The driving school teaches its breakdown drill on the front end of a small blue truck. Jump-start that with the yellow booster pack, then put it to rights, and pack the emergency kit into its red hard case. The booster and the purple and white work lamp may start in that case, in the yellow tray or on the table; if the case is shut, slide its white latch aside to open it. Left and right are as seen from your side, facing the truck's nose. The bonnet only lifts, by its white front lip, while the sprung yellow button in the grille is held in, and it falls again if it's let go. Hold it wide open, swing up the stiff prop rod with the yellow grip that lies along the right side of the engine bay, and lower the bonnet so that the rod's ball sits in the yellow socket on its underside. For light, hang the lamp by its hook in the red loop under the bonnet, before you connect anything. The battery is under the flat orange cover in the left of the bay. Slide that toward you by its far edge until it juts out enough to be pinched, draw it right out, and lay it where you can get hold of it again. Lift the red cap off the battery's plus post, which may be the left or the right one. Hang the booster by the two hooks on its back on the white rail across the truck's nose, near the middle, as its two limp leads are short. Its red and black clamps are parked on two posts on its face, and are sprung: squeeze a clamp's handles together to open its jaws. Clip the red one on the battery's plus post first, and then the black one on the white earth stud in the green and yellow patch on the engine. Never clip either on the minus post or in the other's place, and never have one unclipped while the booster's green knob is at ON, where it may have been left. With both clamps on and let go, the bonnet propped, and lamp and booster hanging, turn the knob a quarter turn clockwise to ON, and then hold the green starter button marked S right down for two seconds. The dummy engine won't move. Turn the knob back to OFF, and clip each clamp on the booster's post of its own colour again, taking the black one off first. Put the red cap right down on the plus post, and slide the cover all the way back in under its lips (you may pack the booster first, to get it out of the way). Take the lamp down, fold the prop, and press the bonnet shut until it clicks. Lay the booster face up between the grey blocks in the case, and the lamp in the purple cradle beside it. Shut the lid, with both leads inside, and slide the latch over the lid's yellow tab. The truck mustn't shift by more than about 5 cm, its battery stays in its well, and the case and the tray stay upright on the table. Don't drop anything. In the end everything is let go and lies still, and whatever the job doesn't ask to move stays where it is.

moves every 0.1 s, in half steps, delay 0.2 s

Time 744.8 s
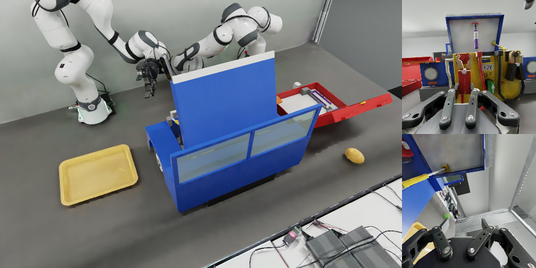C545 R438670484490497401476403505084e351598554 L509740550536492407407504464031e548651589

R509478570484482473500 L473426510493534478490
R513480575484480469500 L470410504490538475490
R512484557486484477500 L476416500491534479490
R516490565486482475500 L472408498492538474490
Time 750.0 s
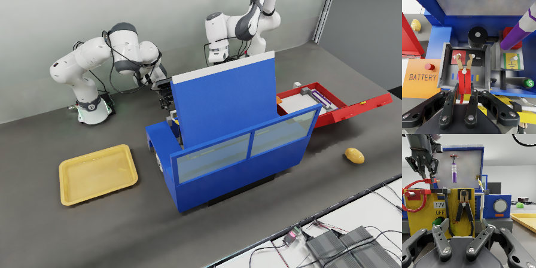C545 R469738531541499409409500459084e419648526 L530704516519595475414504450031e581601627

R502492504e500528468 L507502489517486519490
L509500489517486517490
R494506496 L507498489513490515490
R494504496e497536460 L507498489513490515490
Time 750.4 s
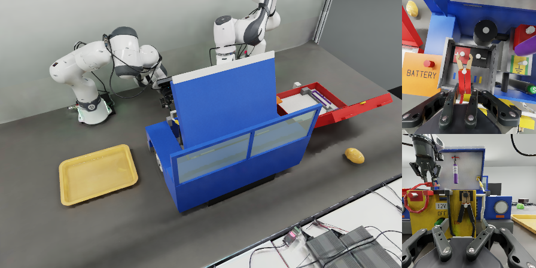C545 R470737531541498409409499459084e419652523 L533707516513598485418502443031e584603623

R496498500e495538460 L505498490513490515490
R494498500 L507498489513490515490
R494504500 L503494488511492511490
Re499516486 L499492488507496510490
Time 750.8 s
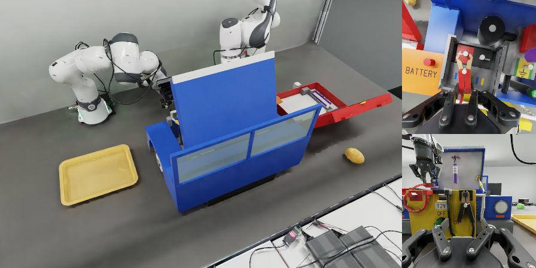C545 R470738531541499409409499459084e419656519 L535708515509599491421501439031e585604621

R502496504e500508494 L495490490505498508490
R504494504 L493488492504498506490
R502496502 L493488492504498506490
L493488492504498506490
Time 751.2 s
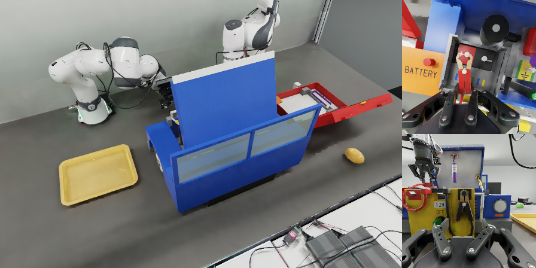C545 R469738531541499409409499459084e419659516 L536709515507600493422501437031e587604620

L493490492
L496496494
hold
hold
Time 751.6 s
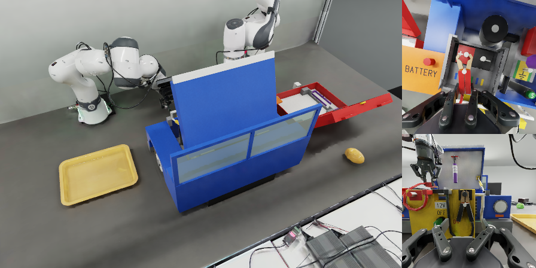C545 R470738531542499409409499458084e419659516 L536707514505600495423500437031e587605619

hold
hold
hold
hold
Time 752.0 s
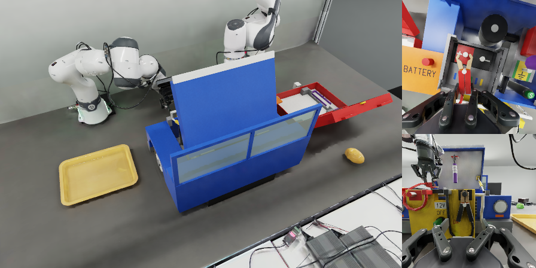C545 R469738531542499409409499458084e419659516 L535708514504600496423500436031e587605618

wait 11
L502514500
L502528500502500502490
L502542500
L500554498502498502490
L496546494
L493546490
L491544489
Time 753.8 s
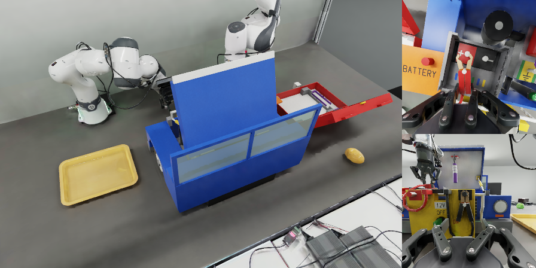C545 R469738531542499409409499458084e419659516 L536711515504600498423501436031e588605618

L493538488
L493540490
L495544490
L497540490
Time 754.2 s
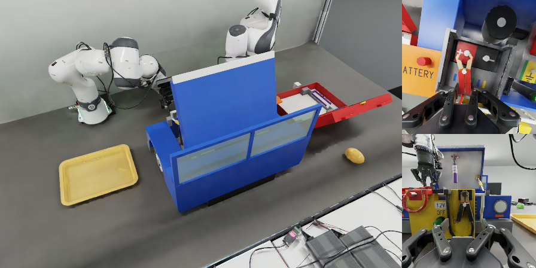C545 R469738531542499409409499458084e419659516 L536713515502600498423501436031e588606616

L497532488
L499528486
L501528484
L505526480
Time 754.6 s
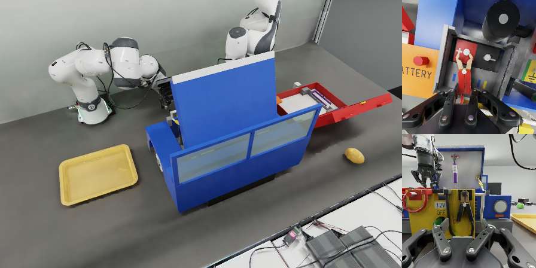C545 R469738531542499409409499458084e419659516 L536715515502600499423501436031e589607615

L509526477
L510526475
L509524479
L507522483
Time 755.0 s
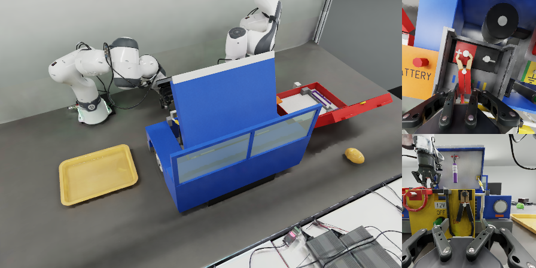C545 R469738531542499409409499458084e419659516 L536715514503600497423500436031e589607615

L505520486
L505520488
L505518488
L505518488
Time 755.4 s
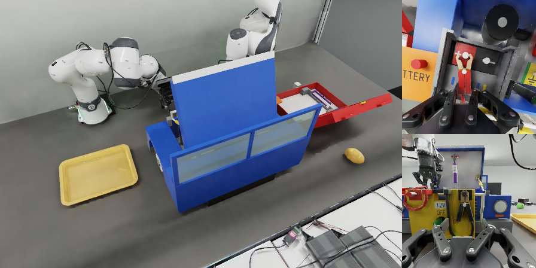C545 R469738531542499409409499458084e419659516 L537716513502600497423500436031e589607614

L503516490
L497510492
L492502495
L494500498
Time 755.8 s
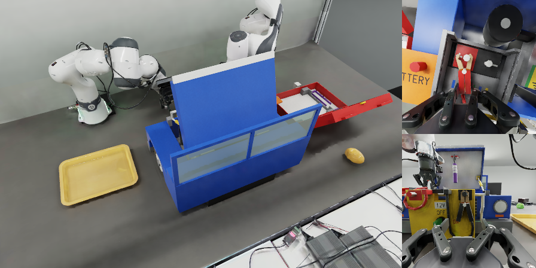C545 R469738531542499409409499458084e419659516 L538718512504600497423501436031e590608613

L494500500
L494500500
L494500500500502502540
L494500502500500502540
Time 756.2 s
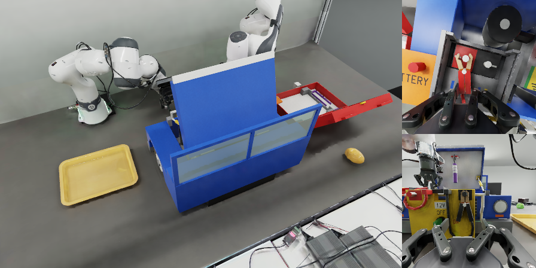C545 R469738531542499409409499458084e419659516 L538718511503600497424500435031e590609612

L494500502500500502540
L496500502500500500537
L498496504500500500524
L500492504500500500512
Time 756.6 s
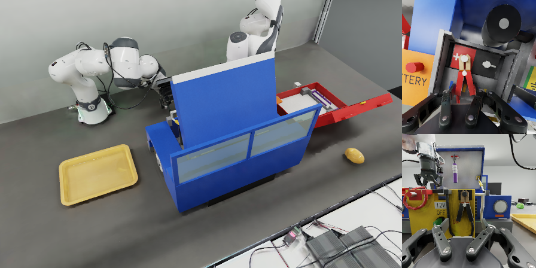C545 R469738531542499409409499458084e419659516 L537719511503600497423500436058e590609612

L504490502
L506490502
L506490502
L506490502
L506492504
L506492504
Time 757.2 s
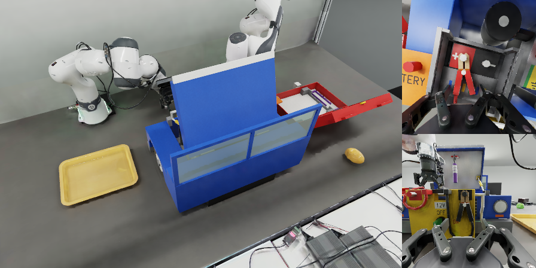C545 R469738531542499409409499458084e419659516 L536719511502600497423500436076e590609611

L506494506
L506494506
L504496506
L502498506
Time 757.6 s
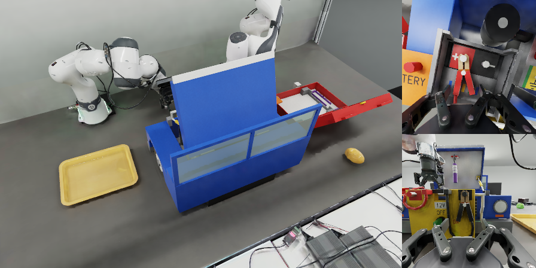C545 R469738531542499409409499458084e419659516 L537719511502600496423499436076e590609611

L500500506
L500502506
L500502506
L500502506
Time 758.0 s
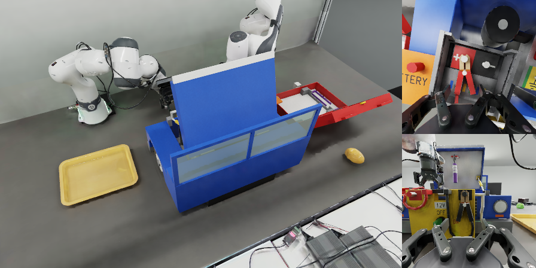C545 R469738531542499409409499458084e419659516 L537718511503600496424500436076e590609612

L500502504
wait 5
R511504487502502498500
R520506477504502496500
R520508477504502496500e492522470
R520510471e487526463
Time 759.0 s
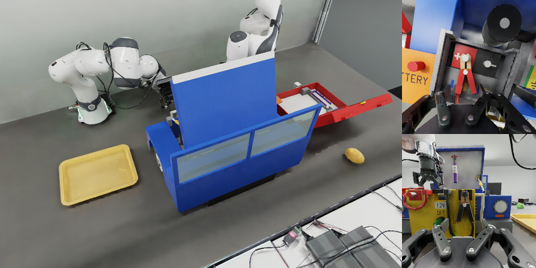C545 R470738531541499409409500459084e418659515 L537718512503600497424500435076e590609612

R516514469
R507514478
R507510482
R509506487e490522473
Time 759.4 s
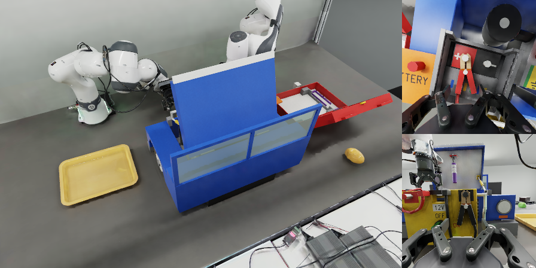C545 R473738527541498409409502459084e417661511 L537718512503600497424500436076e590609612

R511504487e488524471
R509506483
R503508480
R503504482
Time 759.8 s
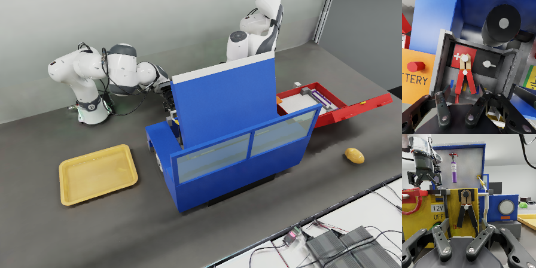C545 R475738525541498409409502459084e416663508 L537718511503600497423500436076e590609612

R503500490e488516477
R504500498e491514483
hold
R494504502
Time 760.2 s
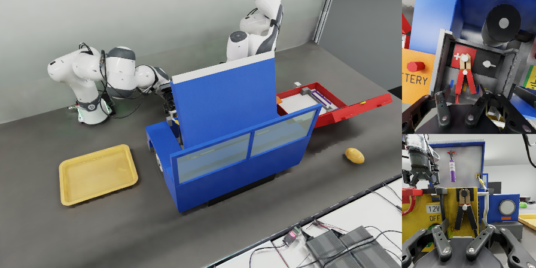C545 R476738522540498409409502460084e414665506 L537718511502600497423500436076e590609612

R494502502
R496500502
R496498502
R496498500
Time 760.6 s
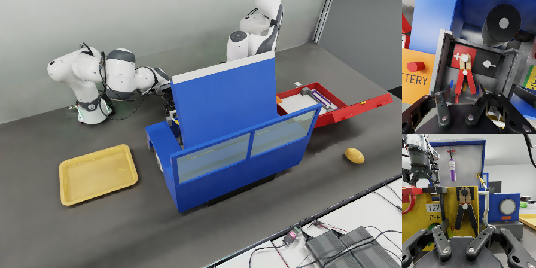C545 R476739522540499409409502460084e414666504 L537718511502600497423500436076e590609612

R496498500
hold
hold
hold
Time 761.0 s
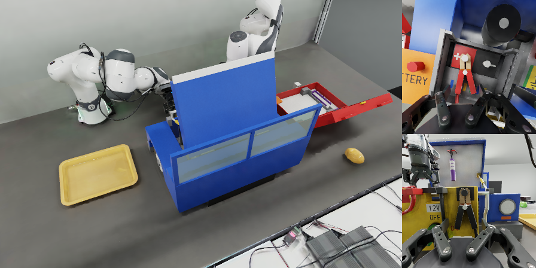C545 R475739522541500409409502459084e413666504 L537718511502600497423500436076e590609612

hold
hold
R502500500498500498460
R502500500498500498460
R500500500500500500460
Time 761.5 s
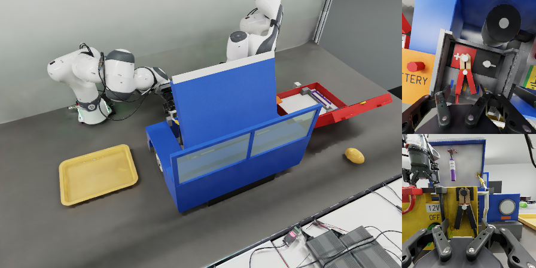C545 R475739522541500409409502459084e413666504 L537718511502600497423500436076e590609612

R500502500500500500460
R500502500500500500460
R502502500500500500460
R502500500500500500469
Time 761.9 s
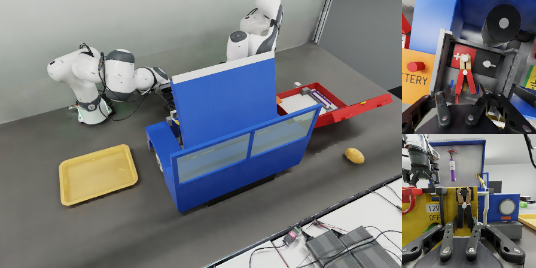C545 R475739522541500409409502459036e413666504 L537718511502600497423500436076e590609612

R502500498498500500469
R502500498498500500469
hold
hold
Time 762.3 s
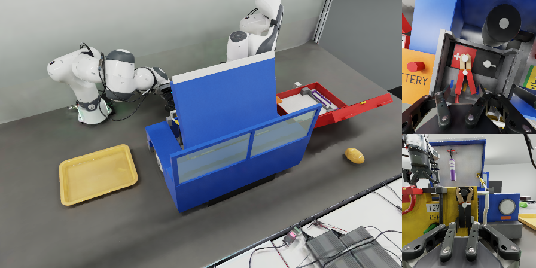C545 R475739522541500409409502459030e413666504 L537718511503600497423500436076e590609612

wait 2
R502510500 L498484502
R502522502 L498468502
R502524504 L498450502
R504526504 L500436502
R504520504e504528498 L502430504
R504516504504502496490e502526496 L502428504
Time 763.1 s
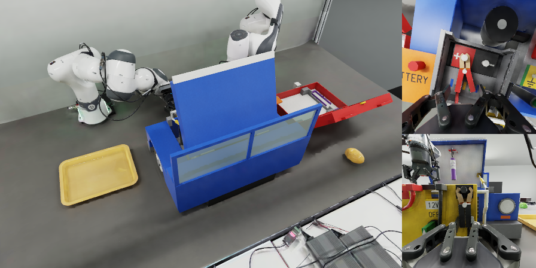C545 R474741522541499409409500459030e414667504 L537716511501600496424499436076e590608613

R502512502504502496490 L502446504
R500508502 L502464504
R491506519 L502480504
R484504535 L500488504
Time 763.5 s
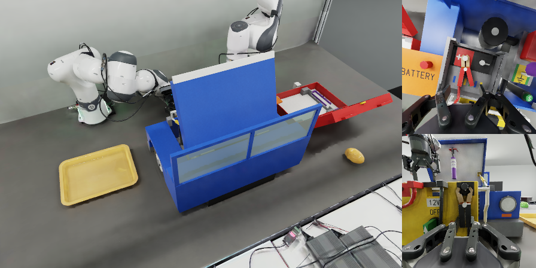C545 R475742522542499409409500458030e414669505 L537708511502600495424498436076e589606617

R477504552 L500490504
R474502564 L500490502
R479484570512492497490 L500490500
R483468569520484499490 L500492498
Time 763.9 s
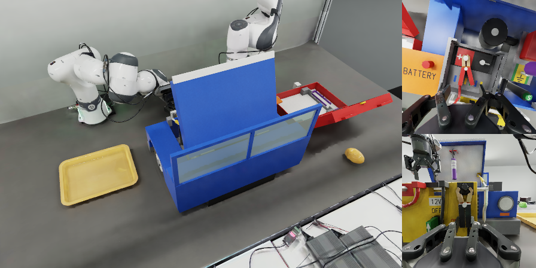C545 R473742526542498409409500458030e415671506 L537707512502600496424499436076e588606617

R486442561530474500490 L498496498
R486422553534468504490
R486436529526472504490e441428434
R491424515525470508490
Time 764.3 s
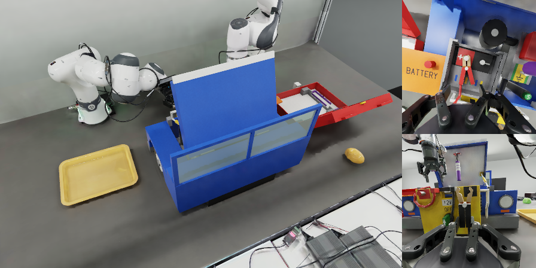C545 R473739537548506412412506452030e416672506 L537706512503600496423500436076e589605618

R495416514527466510490
R503404514531462516490
R503392508531462518490
R499396490532466524490e327428395
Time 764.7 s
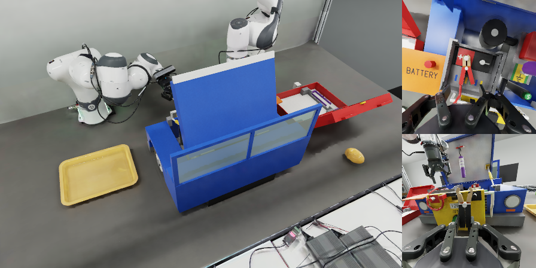C545 R474730542558523422418511443030e405666495 L537705512503600496423500436076e589605618

R497406480530472526490e327456407
R498418472530478530490
R504428470532482532490
R510444469536486536490
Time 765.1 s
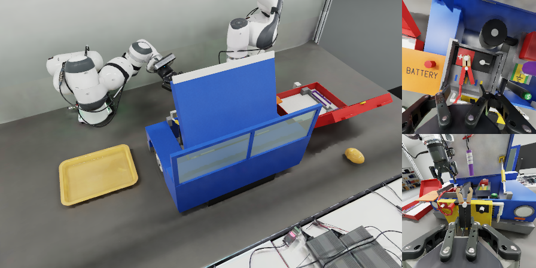C545 R477715540565543437426513434030e383660479 L537705512503600496423500436076e589606618

R518454467543490539490e428534471
R525466460545496541490e453528481
R531470454545498541490
R533476448543502539490
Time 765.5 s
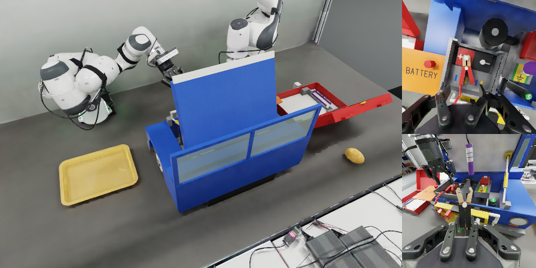C545 R478706531558562447427510432030e366660473 L537706512503600497423500436076e589606617

R533482448545504539490e500494502
R532492446545506539490e508488505
R534494440545510537490
R533496432540512533490
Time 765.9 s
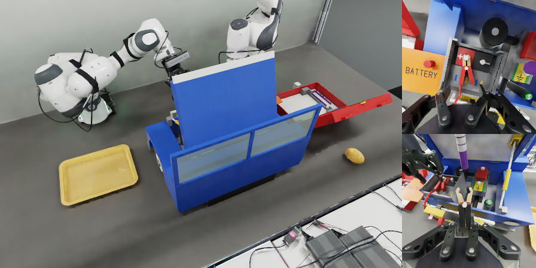C545 R481704519541582459423506436030e363662471 L537706512503600497423500436076e589606617

R534500438538514532490e531476514
R528502462530510524490e531472514
R526502470525512520490
R524498476521510517490
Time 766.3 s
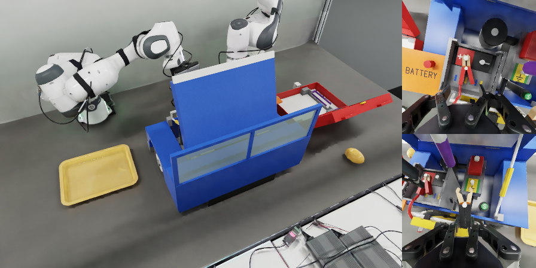C545 R485705506523594475418504442030e364662472 L537706512502600497423500436076e589606617

R520494477517510517490
R516490477515510515490e529462516
R513488483513508513490e525462516
R511484487509508511490
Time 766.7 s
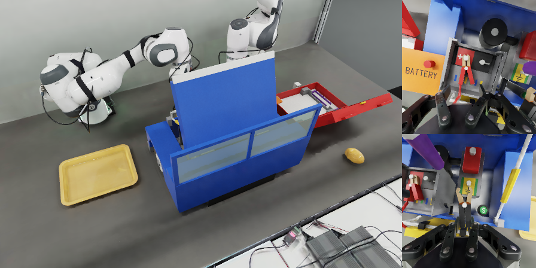C545 R487709500514598484415503447030e367663472 L537706512502600497423500436076e589606617

R509482487507506510490
R509480489505506508490
R507478489505504508490
R507480489505504508490
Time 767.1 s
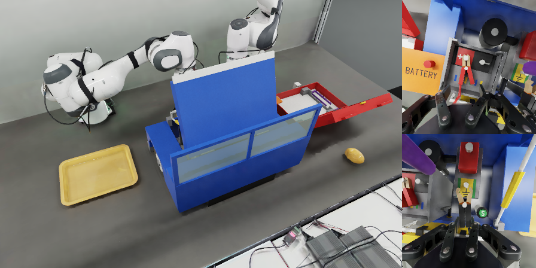C545 R488710497508599490413502450030e369663473 L537706512502600497423500436076e589606617

R506478494505504508490
R506476498502504506490
R504476504
R504474506
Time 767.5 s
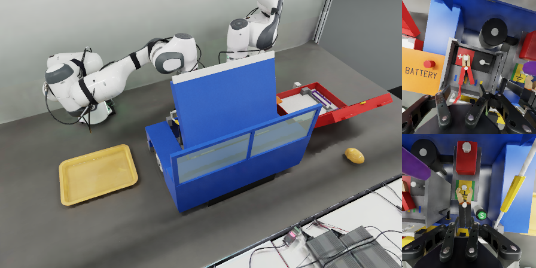C545 R489711494506600493412501452030e371663473 L537706512502600497423500436076e589606617

R503474508
R503474508
R502476504
R502482500
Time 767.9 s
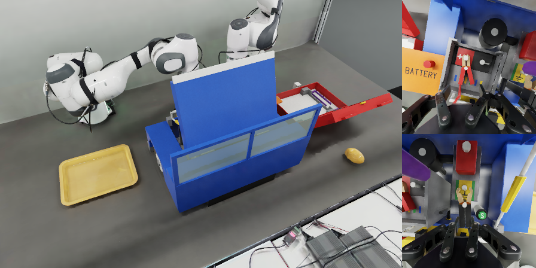C545 R489711495505600494412501452030e371662474 L537706512502600497423500436076e589606617

R502490498
hold
R500506500
R500508502
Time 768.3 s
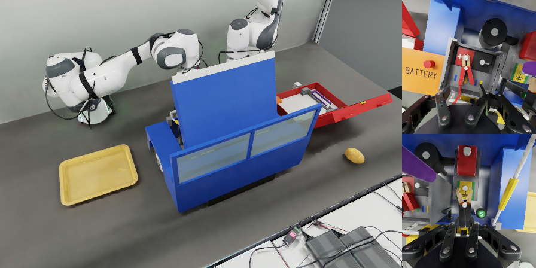C545 R489707495504600492412499453030e372658475 L537706512502600497423500436076e589606617

R502508504
R502504504
R502502504
R502502504
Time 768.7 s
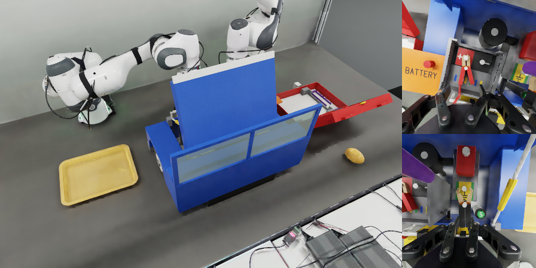C545 R489708494503600491412498453030e372658475 L537706512502600497423500436076e589606617

R502502504
R500502504
hold
hold
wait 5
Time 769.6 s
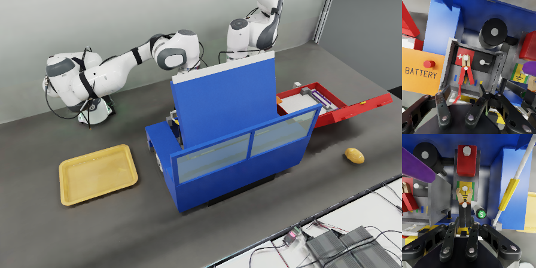C545 R490708495504600492412499453030e372658475 L537706512502600497423500436076e589606617

hold
hold
R500514500496500498490
R500530500
